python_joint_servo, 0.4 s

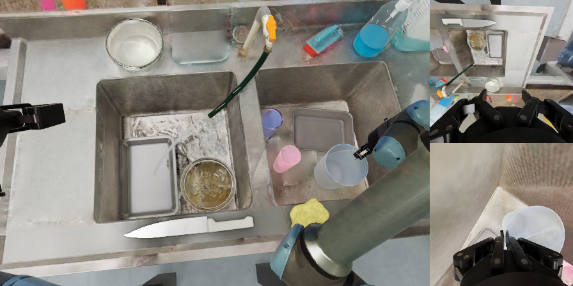R joints 41 -52 122 -154 -89 -78, 411 -507 167, -6 9 -99, -50 86 11, 6. L joints 72 -127 111 -104 -81 -15, 379 309 738, 50 1 -86, -1 100 0, 88. Camera 163 59 1175, 31 -7 -95, -10 -99 4
right.servo_j([0.724, -0.915, 2.133, -2.696, -1.553, -1.362])
right.gripper.move(0.006)
left.servo_j([1.259, -2.209, 1.936, -1.816, -1.420, -0.265])
left.gripper.move(0.088)

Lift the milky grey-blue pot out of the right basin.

right.servo_j([0.839, -1.220, 2.087, -2.356, -1.504, -1.230])
right.gripper.move(0.000)
